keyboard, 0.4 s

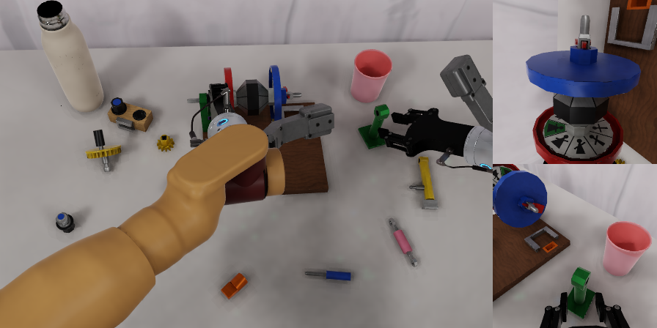R 239 720 501, -65 51 56, 65 0 76, 34. L -51 682 524, -19 56 81, 4 83 -56, 20. Camera 774, 0 86 51, 100 0 0

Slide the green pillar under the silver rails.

R> a6 f6 w6 L> x20
